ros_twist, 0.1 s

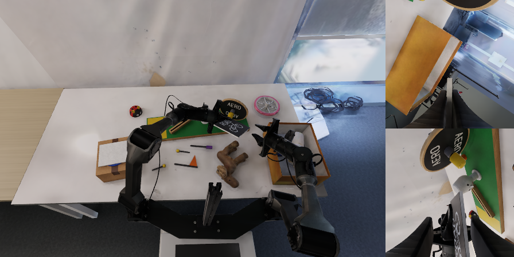R 259 -220 250, 79 44 -44, -56 22 -80, 38. L 349 -110 210, 4 -94 -33, 47 -27 84, 5. Camera -196 46 966, 55 1 -84, 0 -100 -1

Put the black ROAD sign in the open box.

right_twist: {linear: {x: 0.000, y: -0.005, z: 0.003}, angular: {x: 0.00, y: 0.00, z: 0.00}}
right_gripper: {position: 0.036}
left_twist: {linear: {x: -0.013, y: -0.026, z: -0.002}, angular: {x: -0.07, y: 0.21, z: 0.05}}
left_gripper: {position: 0.000}
